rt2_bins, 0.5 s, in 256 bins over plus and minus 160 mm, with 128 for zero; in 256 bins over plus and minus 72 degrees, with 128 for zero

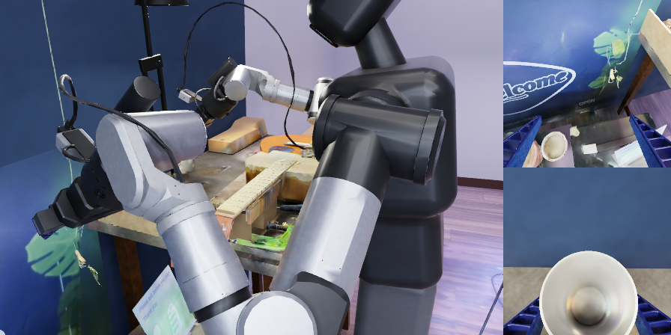R 657 -321 138, 77 3 -63, 4 -100 0, 81. L 437 327 185, 77 -19 -61, -26 -97 -2, 103. Camera -76 765 502, 38 -86 -34, -91 -41 0

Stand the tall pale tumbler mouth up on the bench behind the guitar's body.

0 128 128 112 128 128 128 108 128 128 128 128 128 128 0
